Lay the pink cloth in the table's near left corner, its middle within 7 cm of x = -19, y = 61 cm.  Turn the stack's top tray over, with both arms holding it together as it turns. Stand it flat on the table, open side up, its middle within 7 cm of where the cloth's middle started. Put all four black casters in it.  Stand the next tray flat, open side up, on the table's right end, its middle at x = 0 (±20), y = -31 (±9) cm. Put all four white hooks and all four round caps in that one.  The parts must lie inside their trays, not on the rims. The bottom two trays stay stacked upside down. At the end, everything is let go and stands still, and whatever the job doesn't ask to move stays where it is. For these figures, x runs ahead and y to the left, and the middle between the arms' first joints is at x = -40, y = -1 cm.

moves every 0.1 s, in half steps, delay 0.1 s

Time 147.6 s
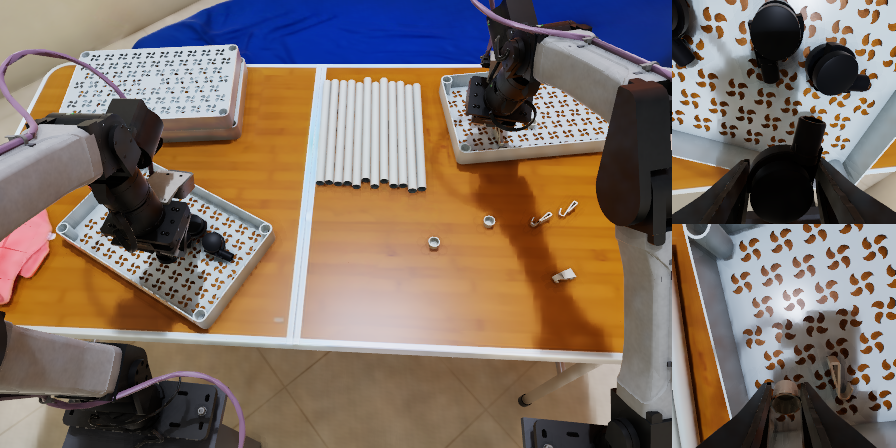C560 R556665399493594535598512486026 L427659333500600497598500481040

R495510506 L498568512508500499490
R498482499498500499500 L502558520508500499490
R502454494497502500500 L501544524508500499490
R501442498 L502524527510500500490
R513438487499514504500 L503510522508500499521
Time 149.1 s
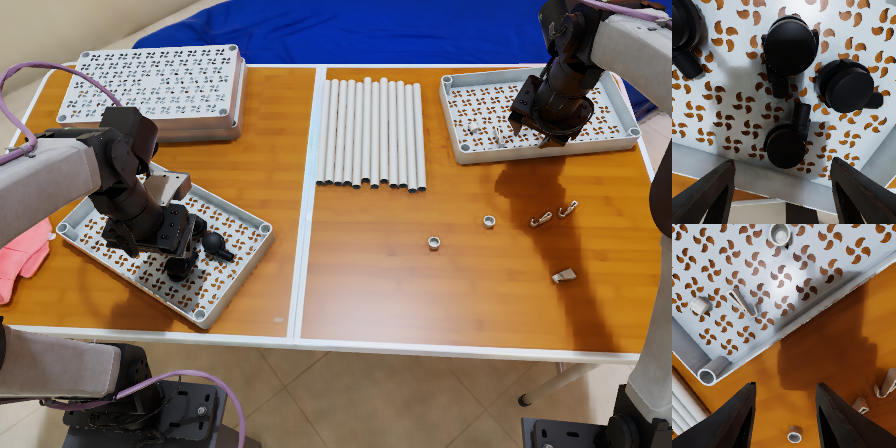C560 R572655378498599516581511443038 L426658336500600505599501483062

R533508455486534502500 L480404509510502500500
R523508467489526501500 L485428506507502501500
R523508467489524501500 L487430510510504500500
R525510466489526501500 L484426513512504502500
R529512457489528501500 L480410522519504502500
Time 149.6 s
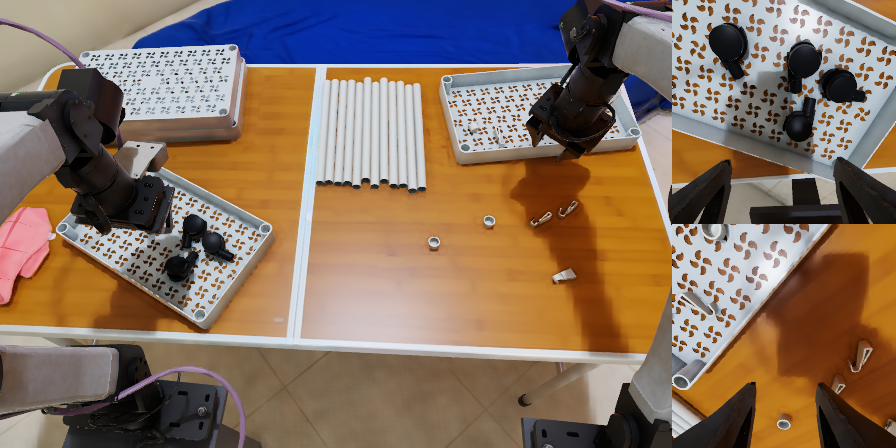C560 R577655371498600509570507429038 L422645338500600509599502484064

R534522451489528501500 L482410526520504503506
R538532449489526501500 L485422522517504504506
R537548450492522501500 L493450509510504503500
R535558459494518501500 L495470503506504502500
R522546479500512500500 L500480500
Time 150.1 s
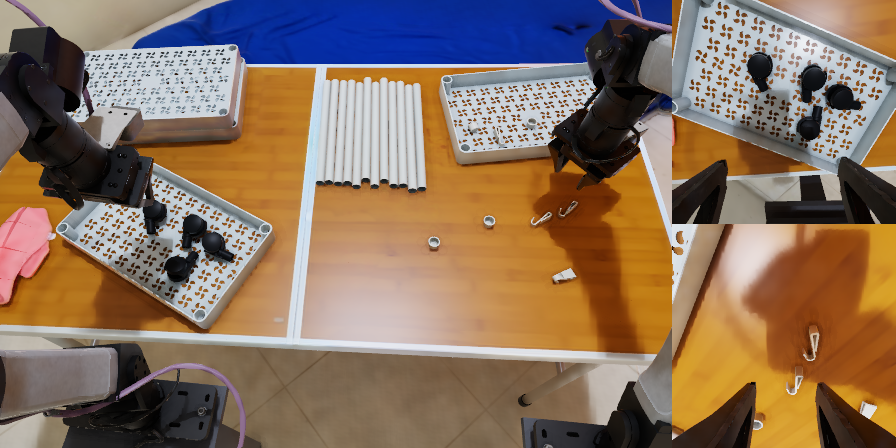C560 R585661359498600499558501419038 L419634342499598518599504484069

R515544494503508500500 L500480503
R510542503504504501500 L501480506506502499500
R510544500 L501480506507502501500
R511544499502504501500 L501482506507502501500
R508540499 L500488503
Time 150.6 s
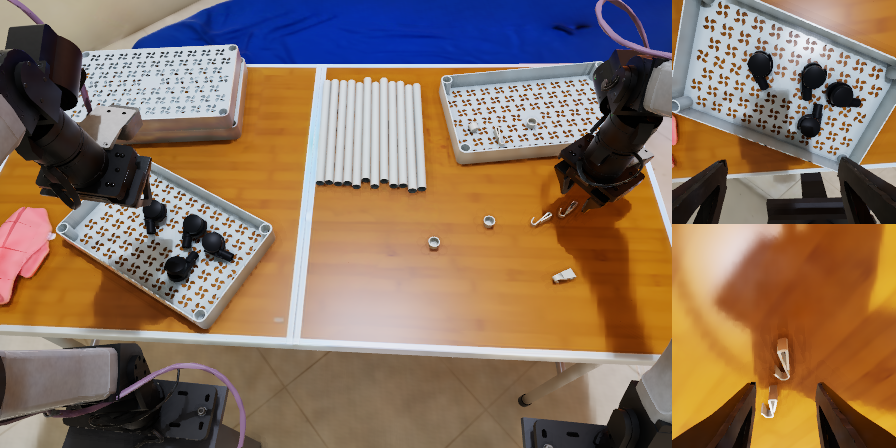C560 R588667356498600499555500417038 L419633342498598519599505484069

R503532502 L500494503
R500534503
R500534503
R500540500
R498538499
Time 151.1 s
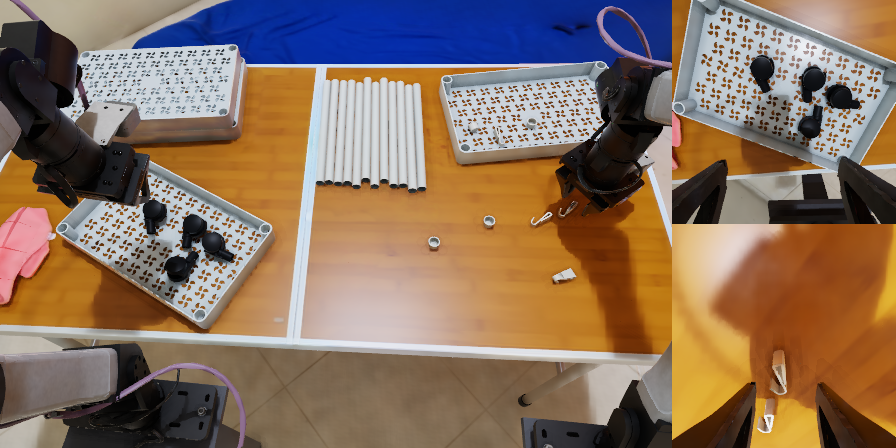C560 R589670356498600501554502416038 L419631342498598521598505483069

R496536502
R494534508498498499500
R493534505
R495534503
R496534499
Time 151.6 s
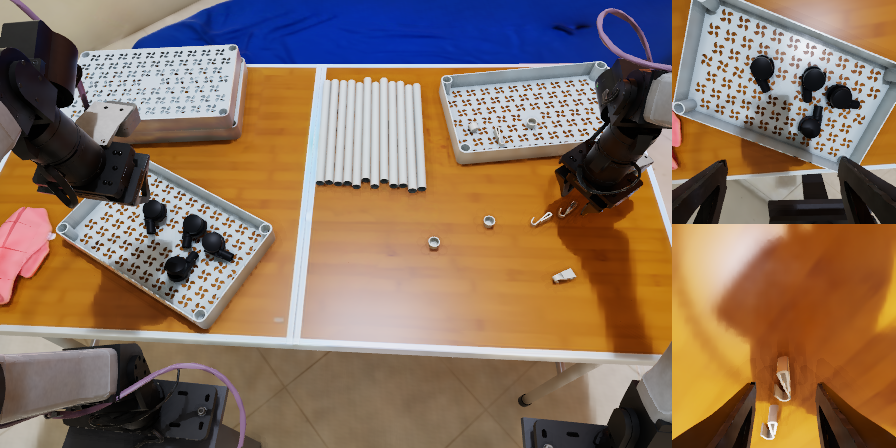C560 R589671358498600503554504416038 L419631342498598521598505483069

R495534496493500499500
R495534496493500499500
R495534496493500499500
R495530496494500501500
R497518498
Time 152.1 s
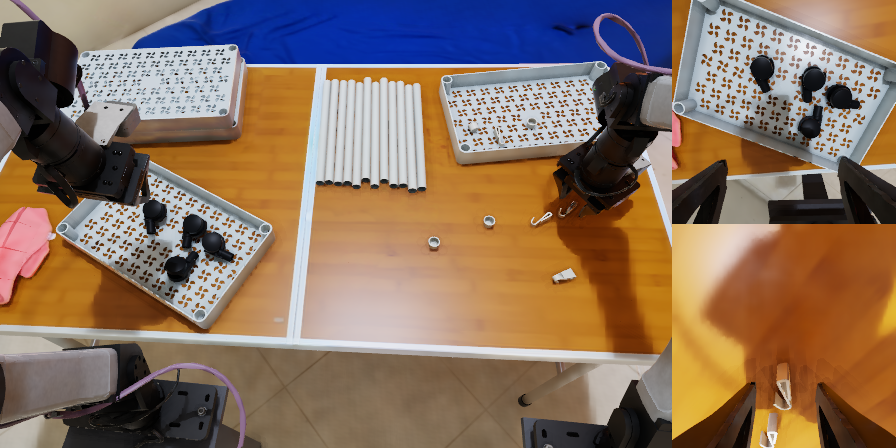C560 R589673357498600502554503416038 L419631342498598521598505483069

R497506500
hold
hold
hold
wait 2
R500500497498500499462
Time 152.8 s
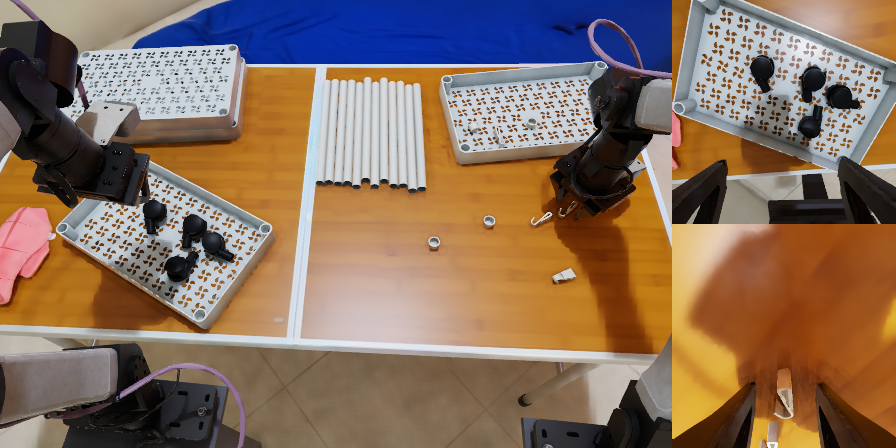C560 R588675358498600501554502416038 L419631342498598521598505483069

R500500497498500499462
R500500497498500499484
R501500498498500499495
R501500498498500499495
R501500498500500500495
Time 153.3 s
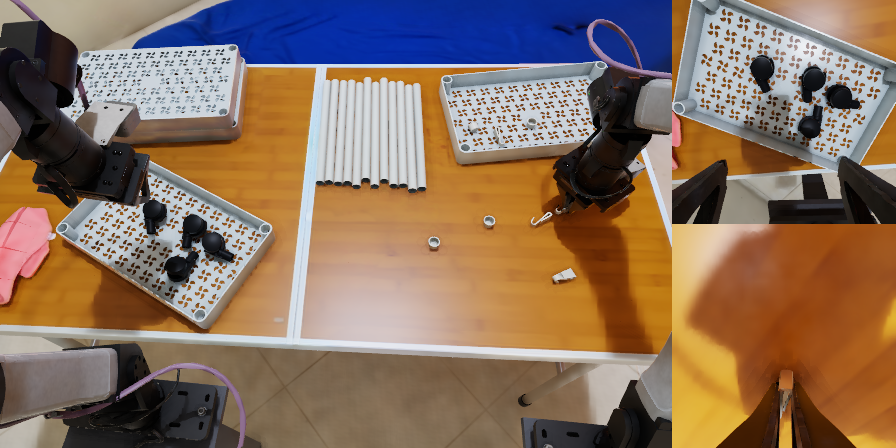C560 R588675358498600501554502416007 L419631342498598521598505483069

R501480498
R500462500
R495424522503492500495
R488386547510486497495
R481376582520478498495
R474390587521470496495
R474432581519464495495
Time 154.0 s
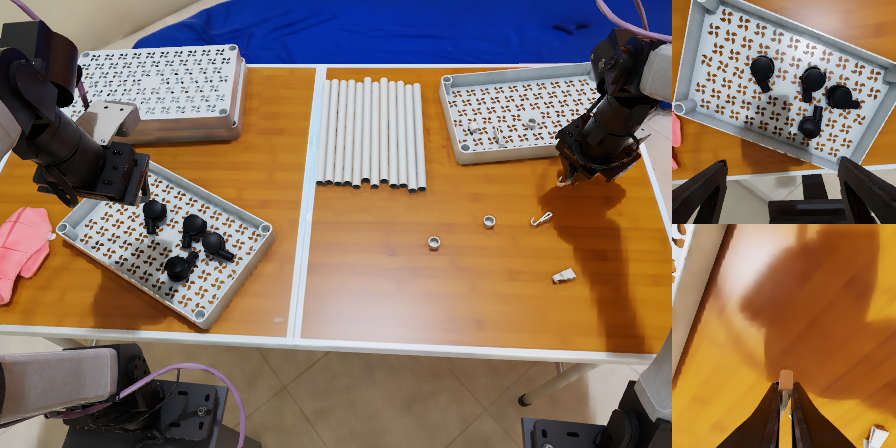C560 R586659369499600509560508420007 L419631342498598521598505483069

R476470575517462495495
R476496575516460492495
R477498584519458492495
R478486598527456491495
R477478609533456491495
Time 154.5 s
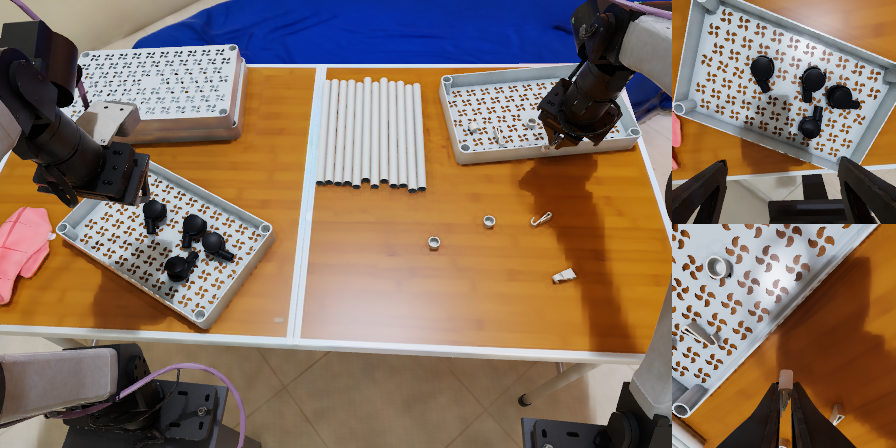C560 R581658380499599515575510435007 L419631342498598521598505483069

R478478611536458490495
R478482608536458490495
R483506589529466492495
R489524575525474494495
R492544558518482497495
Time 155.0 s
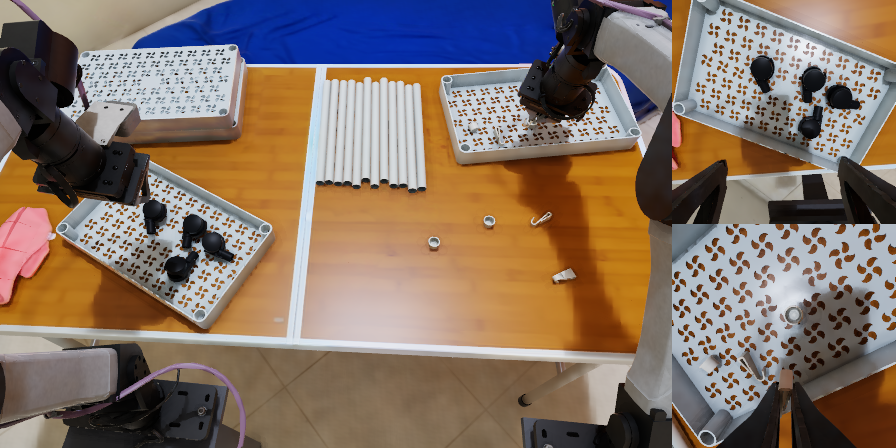C560 R577661396499596528589514456007 L419631342498598521598505483069

R495556547517488498495
R496550537514492498495
R496542530513494500495
R496516530513494500525
R496498527513494500525
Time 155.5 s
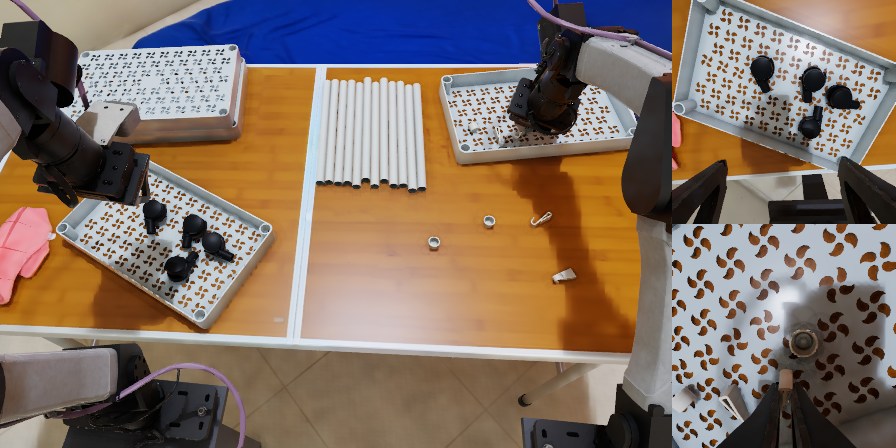C560 R577671399499595530590514458010 L419631342498598521598505483069

R497470523513496500518
R496454517510496500500
R497418507509498502500
R497384500509500502500
R498378483506510505500
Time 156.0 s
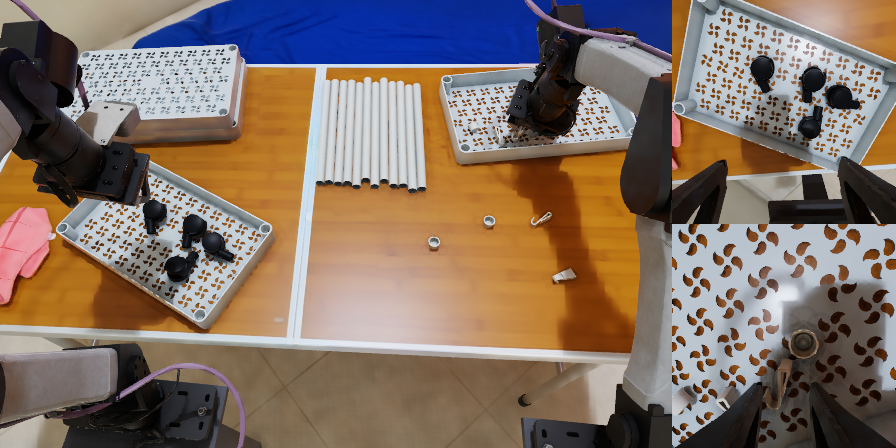C560 R577671398499596528590513459030 L419631342498598521598505483069

R497380465502520507500
R498402445497530510505
R498432429491536511505
R499458415486540512505
R499470412483542512500
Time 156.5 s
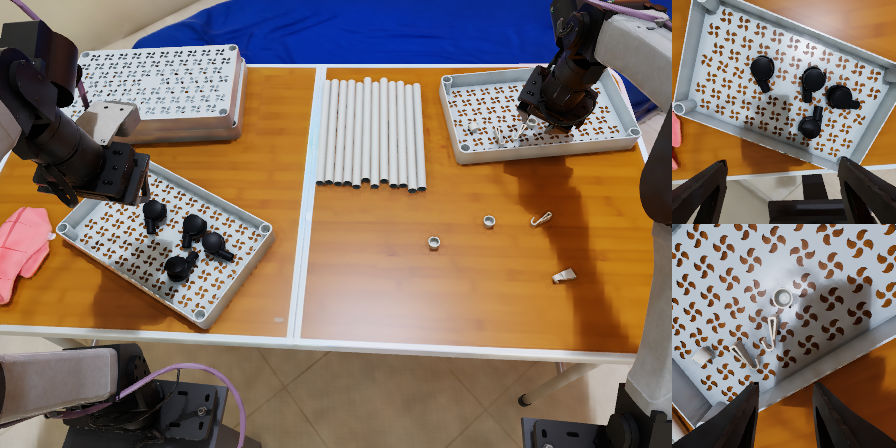C560 R577660386499598520581512443035 L419631342498598521598505483069

R499466415484544510500
R498460419487546510500
R498460422489546507500
R498464419489544507504
R499482425491538505505
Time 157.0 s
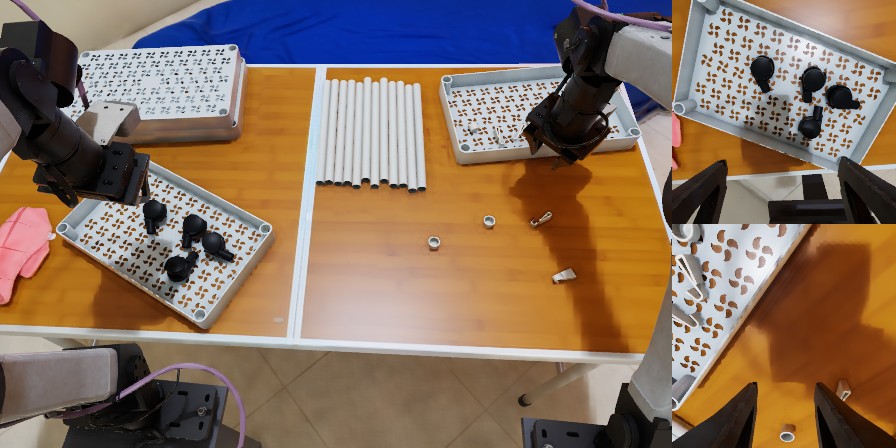C560 R577660371499600506565505424037 L419631342498598521598505483069

R499498430495530503500
R497514439498524503500
R497522452503518502500
R498508483510512503500
R498506499516508502500
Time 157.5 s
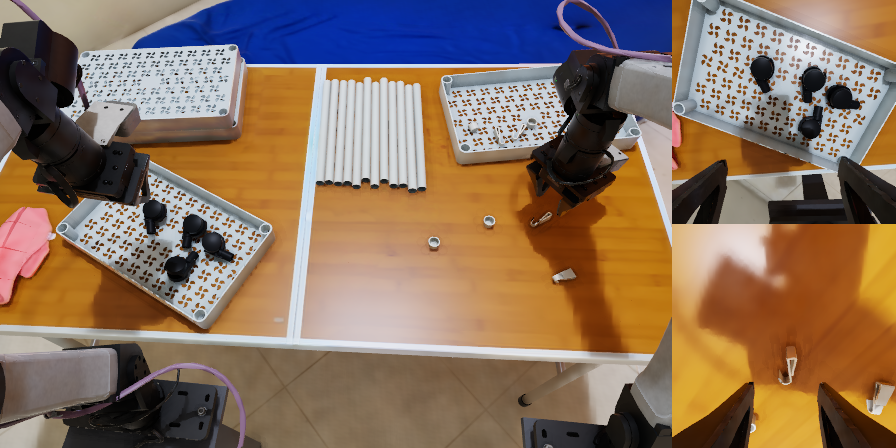C560 R577668352499600493551494414041 L419631342498598521598505483069

R497506510519506502500
R498508506516506502500
R499506507513506503500
R499494514513504503500
R498494516513502503500
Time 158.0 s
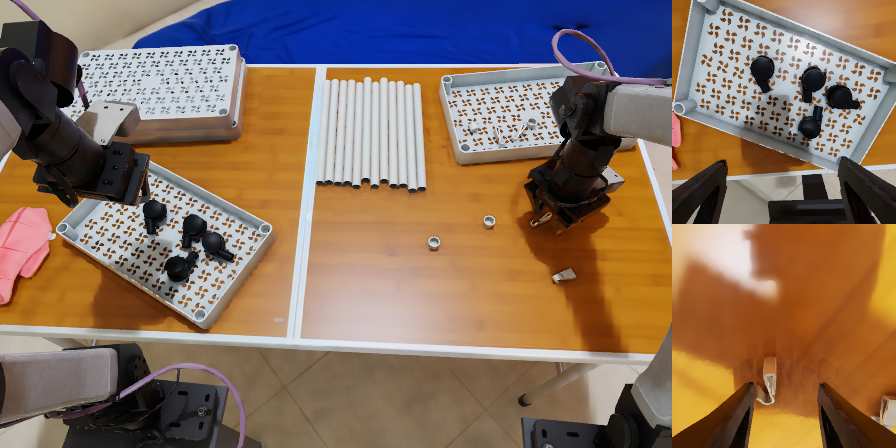C560 R577673350499600495548496413041 L419631342498598521598505483069

R498496516510502503500
R498500512509502502500
R498502509507502503500
R498506506506500502500
R497504510506500502500
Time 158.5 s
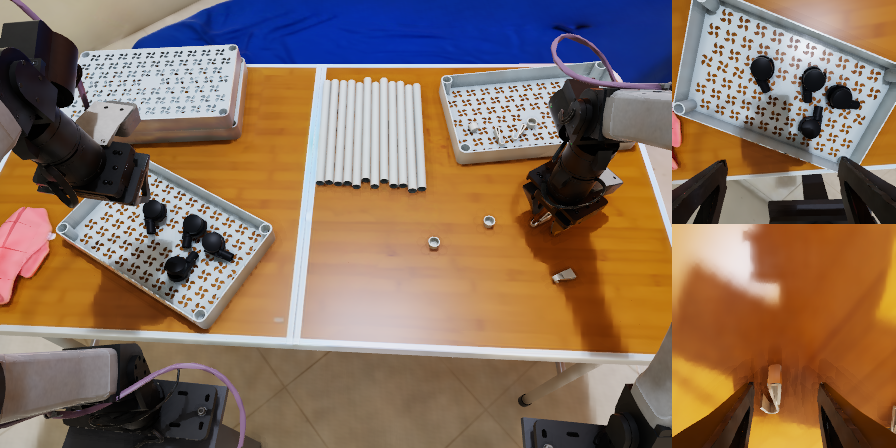C560 R577675351499600497548498412041 L419631342498598521598505483069

R496500517509498502500
R498500516509498502500
R497500513506498502500
R497500507
R498500506
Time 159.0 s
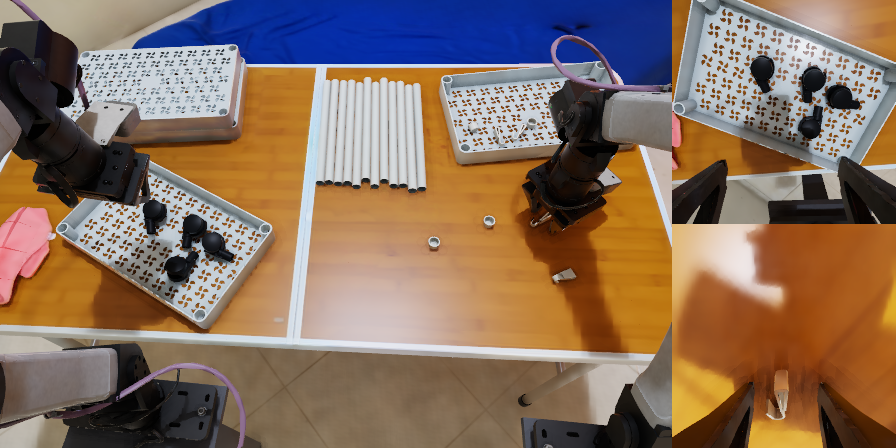C560 R577675352499600499548500412041 L419631342498598521598505483069

R498498506
R498498506
R496498505
R496498505
R498498503
hold
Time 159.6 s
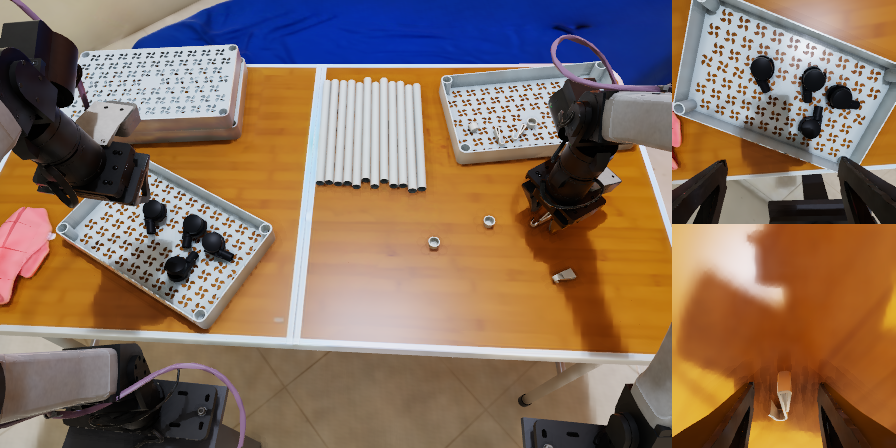C560 R577675353499600500548501412041 L419631342498598521598505483069

hold
hold
hold
hold
R500500500502500501460
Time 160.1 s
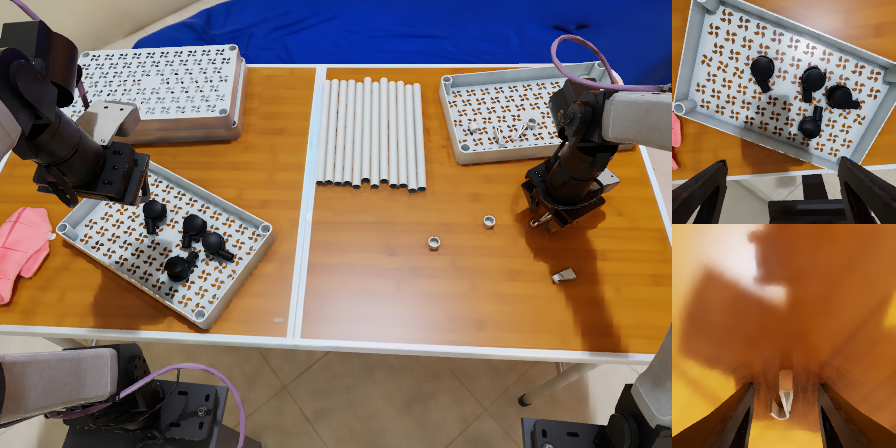C560 R577675353498600500549501413041 L419631342498598521598505483069

R502500501502500501460
R502500501500500500482
R501500498500502500495
R501500498500502500495
R501500498500502500495
R503482500
R502464501500500500495
R505430519503490500495
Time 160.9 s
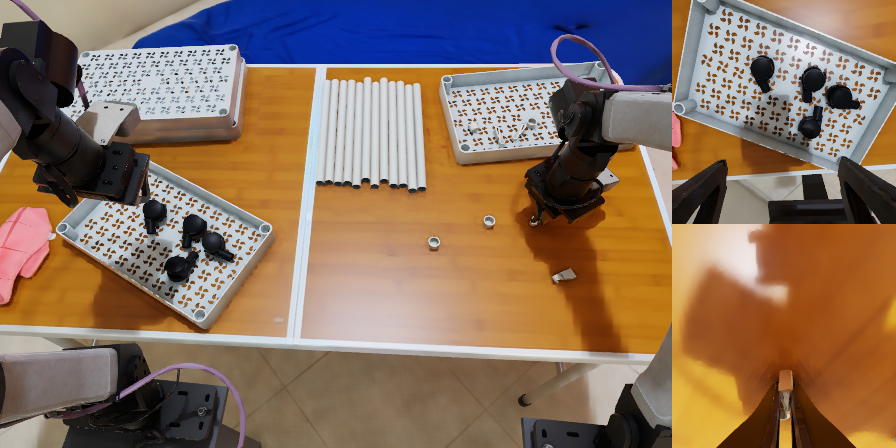C560 R576675352498600500549501413007 L419631342498598521598505483069

R508394542507482498495
R509382572512468497495
R514390578512458497495
R519428566508452496495
R522470553502448494495
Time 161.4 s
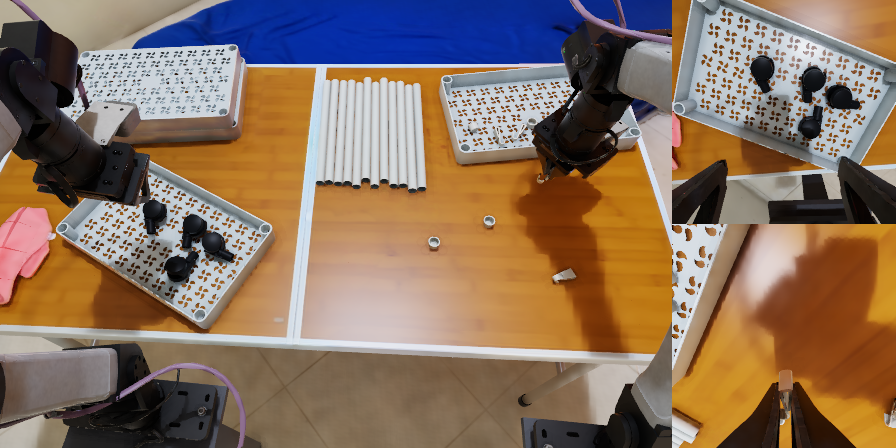C560 R577655368498599512564510424007 L419631342498598521598505483069

R519504543499448492495
R515510548499446492495
R515500558506444492495
R518492568510444490495
R519490569513446490495
